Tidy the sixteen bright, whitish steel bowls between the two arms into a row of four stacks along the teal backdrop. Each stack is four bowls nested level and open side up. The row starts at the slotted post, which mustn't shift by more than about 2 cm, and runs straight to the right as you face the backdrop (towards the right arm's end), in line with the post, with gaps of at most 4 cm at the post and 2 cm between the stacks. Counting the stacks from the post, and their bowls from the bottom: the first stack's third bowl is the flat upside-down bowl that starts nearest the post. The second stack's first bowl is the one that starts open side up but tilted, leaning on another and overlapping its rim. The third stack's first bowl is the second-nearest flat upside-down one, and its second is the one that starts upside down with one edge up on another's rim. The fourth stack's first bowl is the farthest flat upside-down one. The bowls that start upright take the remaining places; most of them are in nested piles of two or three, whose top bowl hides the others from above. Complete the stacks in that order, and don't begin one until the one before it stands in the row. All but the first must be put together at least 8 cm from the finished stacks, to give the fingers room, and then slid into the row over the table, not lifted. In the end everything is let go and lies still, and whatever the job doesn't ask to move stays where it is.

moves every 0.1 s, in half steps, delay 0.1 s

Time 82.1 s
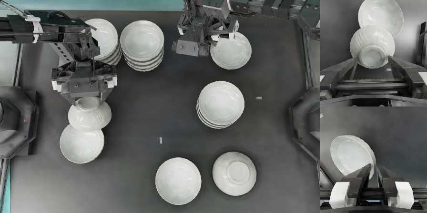C575 R539687346533593487412536532009 L452684303490585448403480485064

R508518497
R507518495497502494491
R508518497497502494491
R506512497499502496518
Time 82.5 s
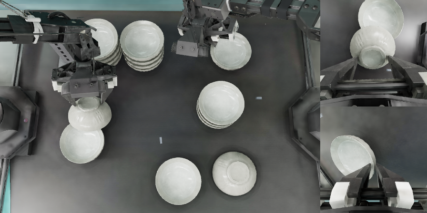C575 R539688346534593487412537532009 L452685302490585448403480485064

R504506497500500498518
R496492501500500500514
R492478503
R478442500512504500500 L500500502500500500460
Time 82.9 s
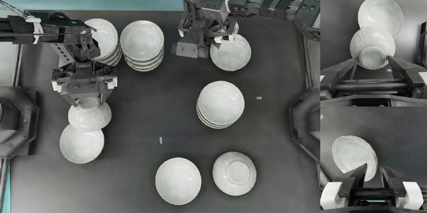C575 R540689346536592486413538532025 L452685302490585448403480486064

R462412494527506501500 L500498502500500500460
R453392474555512511500 L498498500500500500460
R450382456575516522500 L498496500500500500460
R451386441579516535500 L498484502500500500460
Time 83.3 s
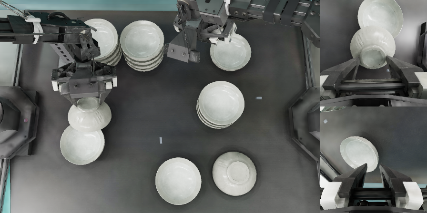C575 R536679344537593497416534543025 L452685302490585448403480486055

R457394438579514543500 L500468502
R463400441571514557500 L517434505491488493490
R463402441564512566500 L536406510483478487490
R461400442551510574512 L569392521463458474490
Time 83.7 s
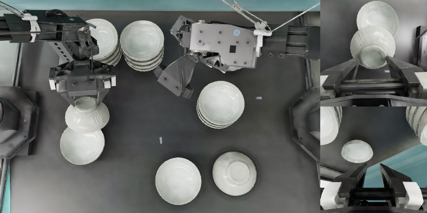C575 R528661331513590542422483560025 L452679301491583444403479485056

R461400440542506580512 L593392531448446466490
R461402440531504586507 L610396538436442460490
R460404436524502589500 L618404536432444457490
R458402434512498591500 L622402538427450454490
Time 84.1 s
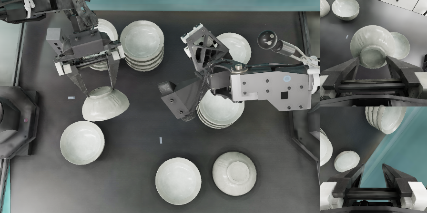C575 R521646319476574562448436556037 L467664304524560423408487462056

R460402434504494591500 L625398543427452452490
R463410441496492580500 L617402543433460453490
R466420445492490570500 L607406542439466454490
R473440462493490552500 L577426533457476463490
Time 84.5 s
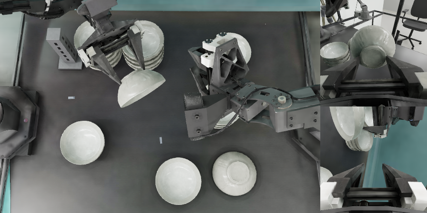C575 R515631308442552562487419557037 L487650308555515418418489443056

R481456475496492535500 L553442523473484472490
R488476488499496518500 L530458509487492482490
R491486493501496508500 L515472505494496489490
R493490497 L507478503501500492490
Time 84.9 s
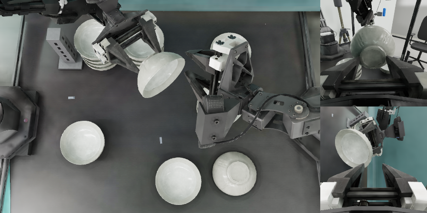C575 R512625304431543559501419559037 L496644312563494423423489438056

R496492499 L503480504501500494490
R494492499 L503480504501500494490
R494492499 L502480502
R496494501 L502484502
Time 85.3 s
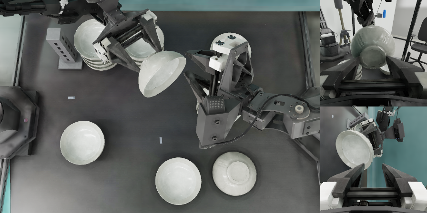C575 R512625304430542558501419559037 L496643312563493423423489437056

R498496500 L502488500
L500492500
L498492500
L500492498
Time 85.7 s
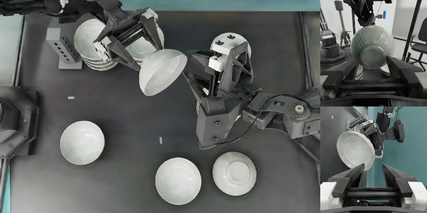C575 R512625304430541558501419559037 L497642312563492423423490437056

L498494498
L500496500
hold
hold
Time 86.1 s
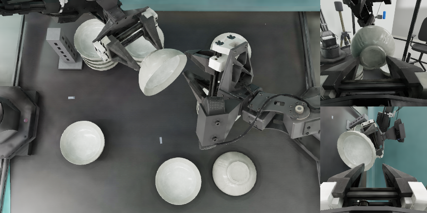C575 R512625304430541558501419559037 L496641312563492423423491437056

hold
R494498499499500494500
R489494504500500488500
R467504520499500480500
R450520539499500474500
R451528545499502482500
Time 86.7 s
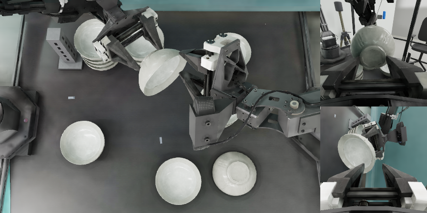C575 R508624304432547557493419558037 L496641312563492423422491437056

R462526539497502492500
R479518520
R490510512
R495504507
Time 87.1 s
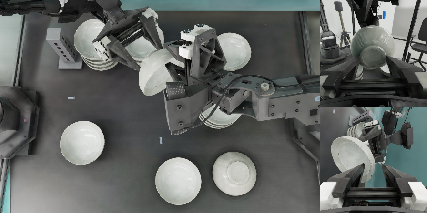C575 R503628309435551557490420560037 L496641312563492423422491437056

R497500507
R499502506
R499504506
R499502506502500498463
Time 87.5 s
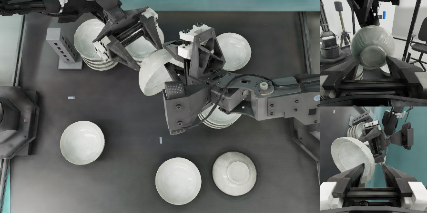C575 R503628310435551556490420560037 L496641312563492423423491437056

R498502502502500498463
R500500502500500500477
R500498502500500500490
R500498502500500500490 L500502498500502502514
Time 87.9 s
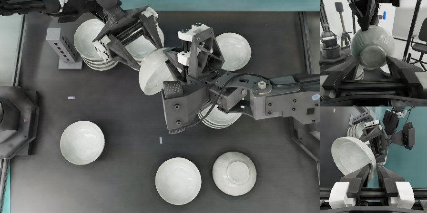C575 R502628310435551556489420560010 L497641312563492423423491437056

R500498502500500500490 L500502498500502502509
R511494494 L491502508500502500508
R522486488498502500490 L483504519
R559506500483512493491 L471526509514504510500
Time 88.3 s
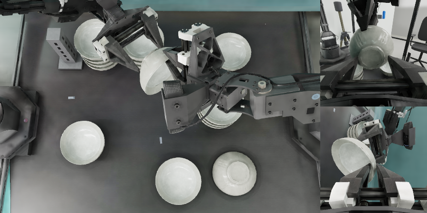C575 R503628310435552556489421560010 L496641312562492422422492438064

R590530517465524486490 L462550501530506519500
R611562546446538481490 L474572454551512524500
R617588565435546479491 L487586413563520526500
R617600575430554480491 L500594380574528520500
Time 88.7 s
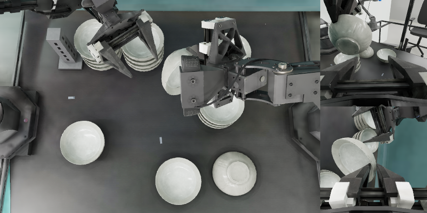C575 R516633314449568552494436577010 L492649309558515420419497441064

R614602572428558482491 L505596365577536513500
R609598564427562488491 L506596371578540503500
R604596559428564492491 L505596379577542497500
R597594554427564499491 L506594385575544489473
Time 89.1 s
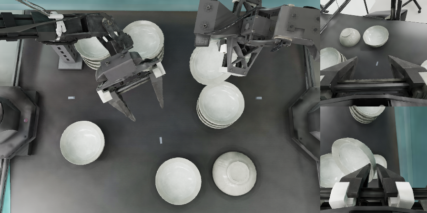C575 R535649329472590533522473594010 L494664286539555426408515463064

R590594549427566500491 L506590385572548483473
R585590546430568506491 L509580397561546479485
R580586541431568510491 L511574413553540479500
R569574535438562515491 L511558445538528483500
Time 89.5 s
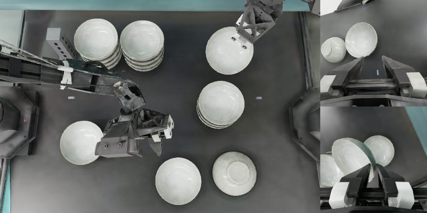C575 R550662340478597504559510580010 L495677266528579445406534501038

R558564529444558516491 L508546466525518490500
R539546512460540513491 L509528492511508496500
R523534502471526511491 L507518503506502499500
R506520489483512507491 L505514507
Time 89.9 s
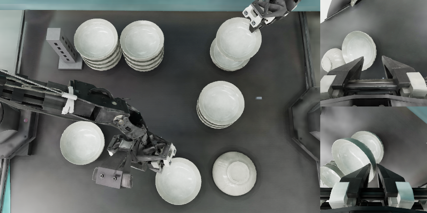C575 R560670348469594488579532553010 L496682259527583452410539517038

R497512484489504504491 L501516506
R497508482492500503491 L501514506
R497506482494498501491 L501514506
R497506482494498501491 L501512504
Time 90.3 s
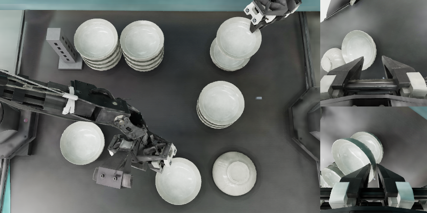C575 R560672349466593485580537546010 L496682259527584453410539517038

R499506484 L503506504
R498504486 L501504504
R496504490
R499502494
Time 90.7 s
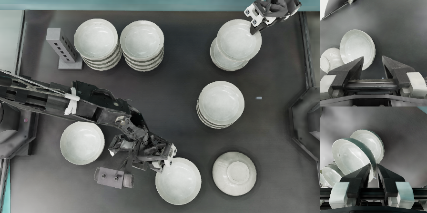C575 R560672347466592483580538546010 L497683259527584453409539517038

R497502496
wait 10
R496512503494500503491
R495520507489500506491
R494544511487502506491
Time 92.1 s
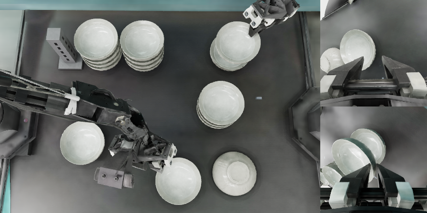C575 R560673346466592481580539546010 L497683259527584453409539517038

R495562517487504508491
R499556518493504505491
R504544511496504503491
R505524505
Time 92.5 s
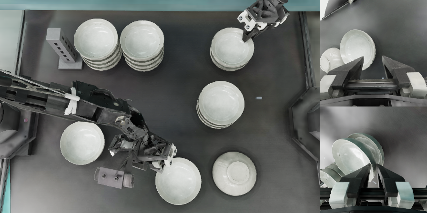C575 R558683347462589473577546543010 L497683259527584453409539517038

R505512503
R507504503
R507502505
R509502503
